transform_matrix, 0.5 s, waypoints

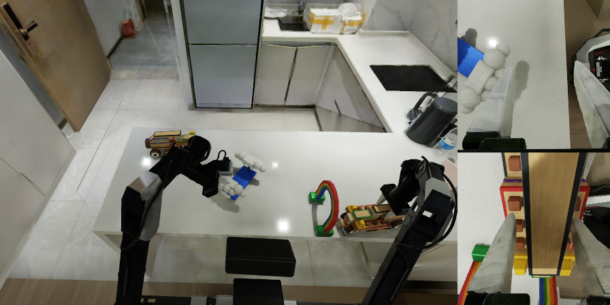R 361 -534 117, 0 0 -100, -99 -16 0, 48. L 353 72 250, 1 -68 -73, -100 -1 0, 50. Camera -76 50 957, 64 2 -77, 4 -100 1
right matrix: 0.156 -0.988 -0.003 0.361 -0.988 -0.156 0.000 -0.534 0.000 0.003 -1.000 0.117; gripper: 0.048
left matrix: 0.005 -1.000 0.009 0.353 -0.734 -0.010 -0.679 0.072 0.679 -0.003 -0.734 0.250; gripper: 0.050

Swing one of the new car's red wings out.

right matrix: 0.546 -0.804 0.235 0.321 -0.810 -0.579 -0.098 -0.490 0.215 -0.137 -0.967 0.228; gripper: 0.049
left matrix: 0.006 -1.000 0.009 0.353 -0.734 -0.010 -0.679 0.072 0.679 -0.003 -0.734 0.250
